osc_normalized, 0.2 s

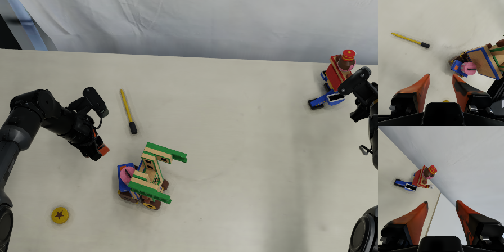R 495 -474 248, 80 -33 -51, 27 -56 79, 66. L 361 200 149, 10 -34 -93, -77 -62 14, 52. Camera -17 -42 989, 46 2 -89, 4 -100 0

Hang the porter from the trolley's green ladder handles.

[-0.020, -0.058, -0.112, 0.122, 0.052, -0.080, -0.36, 0.061, -0.006, -0.009, 0.035, 0.025, 0.137, -0.05]
